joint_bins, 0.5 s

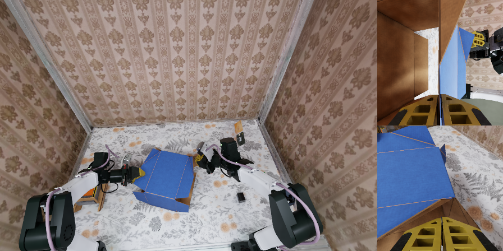R joints 16 86 49 0 -40 -26, 350 -99 170, 41 78 -47, 88 -47 0, 0. L joints 2 92 49 -24 71 -16, 304 159 154, 16 -94 -30, -9 -32 94, 3. Camera -89 -35 896, 67 -4 -74, -7 -100 -1

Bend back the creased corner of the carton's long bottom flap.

143 129 134 130 140 139 0 128 128 128 128 128 128 0
